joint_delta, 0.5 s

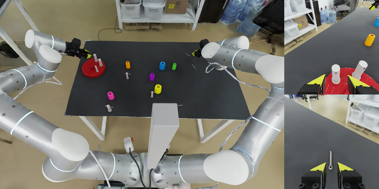R joints 8 -44 -16 88 8 71 -63, 820 -352 51, 49 51 -71, 72 -70 0, 18. L joints 30 -28 -8 95 0 54 90, 730 436 114, 38 -59 -71, -84 -54 0, 35. Camera -85 8 969, 50 3 -87, 4 -100 -1

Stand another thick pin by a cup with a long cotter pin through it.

R489444506458507518504499 L475443521466529517458501
